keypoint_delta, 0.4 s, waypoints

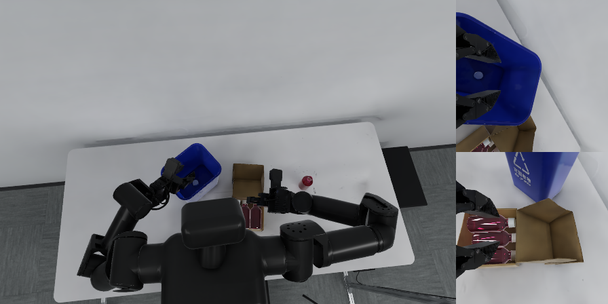R 112 1328 259, -36 92 15, 92 38 -7, 43. L -184 1237 376, 35 74 57, 85 0 -53, 52. Camera 1512, 0 94 35, 100 0 0

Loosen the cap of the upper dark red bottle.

R465548515496498492486497494 L500500500504500498496500502
